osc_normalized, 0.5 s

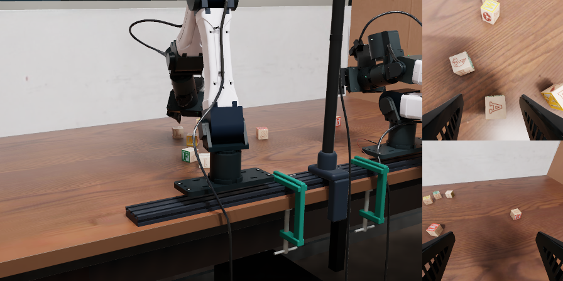R 222 -279 166, 94 -18 -30, -19 -98 -2, 95. L 422 97 68, 50 -42 -76, -65 -76 -1, 65. Camera -897 812 408, 83 -49 -26, -51 -86 0

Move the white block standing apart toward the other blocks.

[0.000, 0.000, 0.000, 0.000, 0.000, 0.000, -1.00, 0.002, -0.015, 0.013, -0.006, -0.015, -0.001, -0.36]
